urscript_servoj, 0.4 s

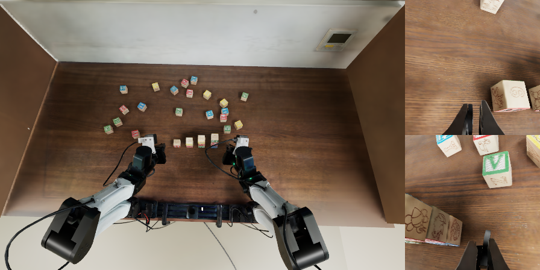R joints 20 65 10 18 -2 26, 273 -144 61, 74 31 -60, 10 -93 -37, 9. L joints -21 64 7 22 -3 -26, 267 153 56, 77 -24 -59, -1 -94 35, 9. Camera -9 -43 933, 36 2 -93, 4 -100 0
servoj([0.3467, 1.1354, 0.1665, 0.3216, -0.0296, 0.4571]) # right
rq_move(234) # right
servoj([-0.3746, 1.1166, 0.1144, 0.3798, -0.0557, -0.4586]) # left
rq_move(233) # left

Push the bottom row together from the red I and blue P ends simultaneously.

servoj([0.3782, 1.1748, 0.1399, 0.3688, 0.0059, 0.4926]) # right
servoj([-0.3464, 1.1325, 0.1072, 0.3806, 0.0028, -0.4412]) # left
rq_move(236) # left
